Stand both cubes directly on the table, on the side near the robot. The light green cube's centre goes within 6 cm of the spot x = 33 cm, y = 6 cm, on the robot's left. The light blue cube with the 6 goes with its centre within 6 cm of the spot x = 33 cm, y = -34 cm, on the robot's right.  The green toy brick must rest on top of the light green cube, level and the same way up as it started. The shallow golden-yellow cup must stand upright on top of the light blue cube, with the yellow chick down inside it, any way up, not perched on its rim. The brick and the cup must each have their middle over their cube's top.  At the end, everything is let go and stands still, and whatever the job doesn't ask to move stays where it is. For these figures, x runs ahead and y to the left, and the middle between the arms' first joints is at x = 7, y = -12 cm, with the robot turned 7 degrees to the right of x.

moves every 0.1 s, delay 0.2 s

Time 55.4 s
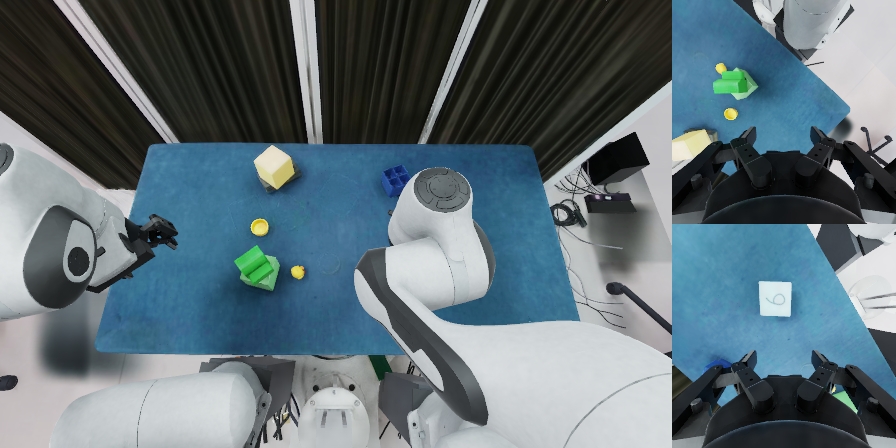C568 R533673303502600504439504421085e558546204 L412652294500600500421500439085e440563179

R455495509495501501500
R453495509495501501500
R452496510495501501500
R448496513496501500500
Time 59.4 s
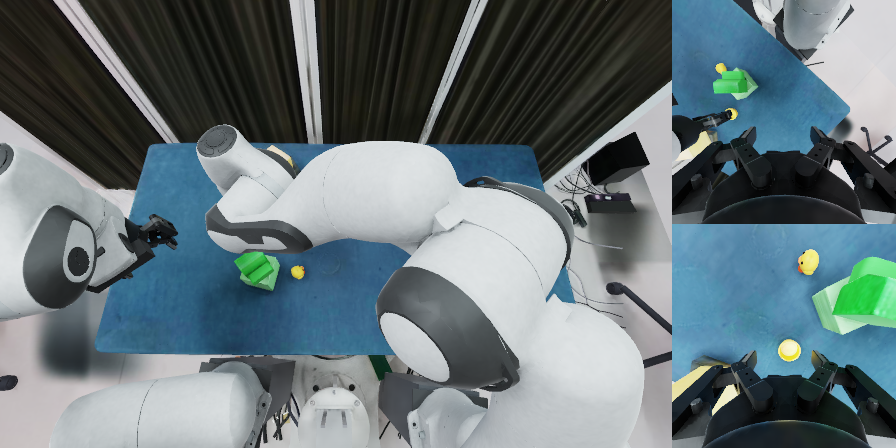C568 R452695332501600499438500421085e533574269 L412652293500600500421500439085e440563179

R489502500
R489500501
R489499501
R490500501
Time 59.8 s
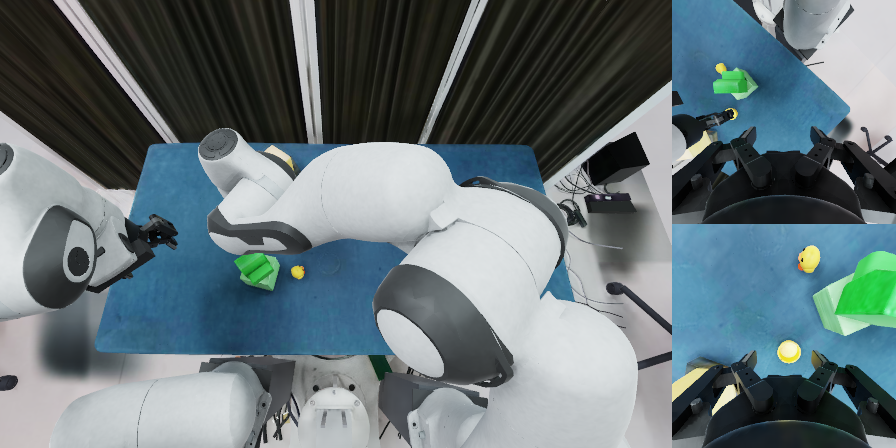C568 R452697332501600499438500421085e532575269 L412652293500600500421500439085e440563179

R494501500
R498501500
hold
R502500500
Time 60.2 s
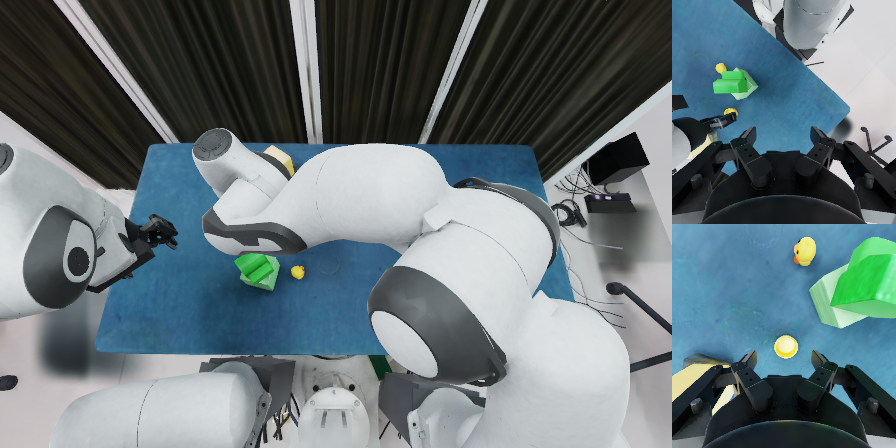C568 R449697332500600500438500422085e531575269 L412652293500600500421500439085e440563179

R502499499
R502499499
R502499498
R502499498
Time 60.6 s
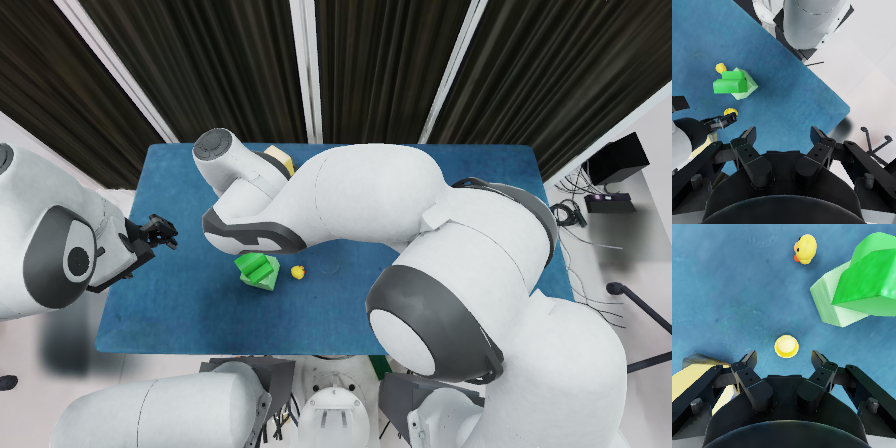C568 R449697332500600500437500422085e531576270 L412652293500600500421500439085e440563179

R502499498
R501499498
R501499499
R501498499
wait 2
R498507499500500500481
R496513498500500500481
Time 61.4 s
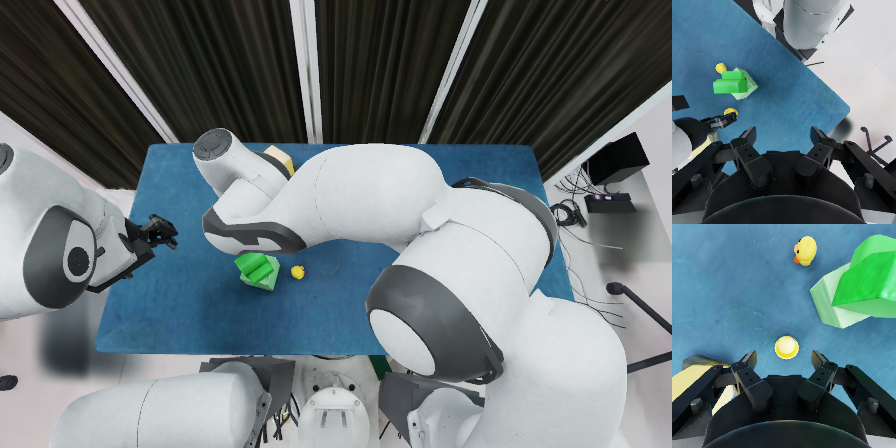C568 R449697332501600500437500422085e531576270 L412652293500600500421500439085e440563179

R495518498500500501485
R495519499500500501495
R495520501
R495518504
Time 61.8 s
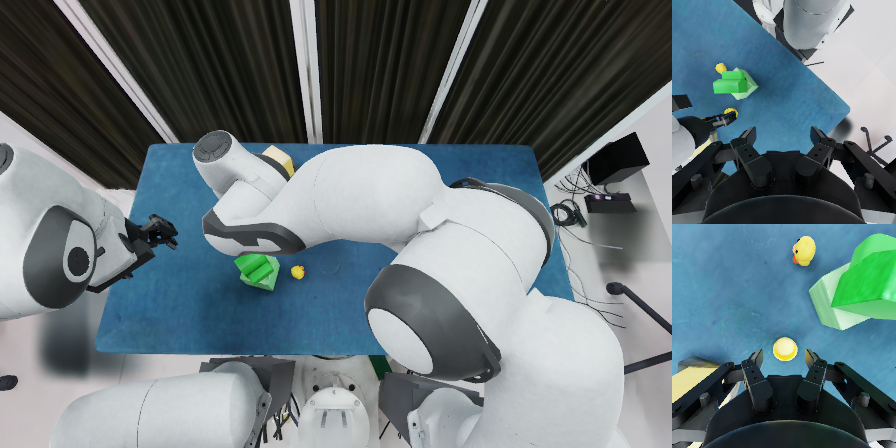C568 R449699331501600499438500422066e531577270 L412652293500600500421500439085e440563179

R494517506
R494516506503501502500
R494516506503501502500
R493516505503500502500
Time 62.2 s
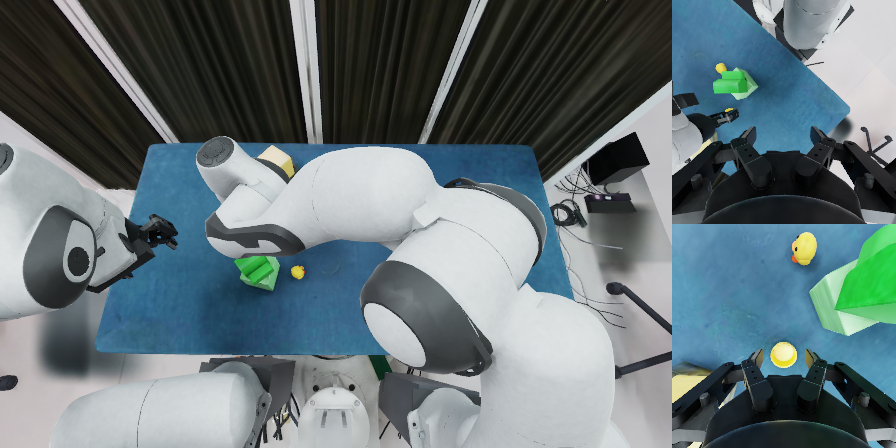C568 R449703330502600498438499422066e530578271 L412652293500600500421500439085e440563179

R493514505
R493511505
R494508506
R494506506502501502500
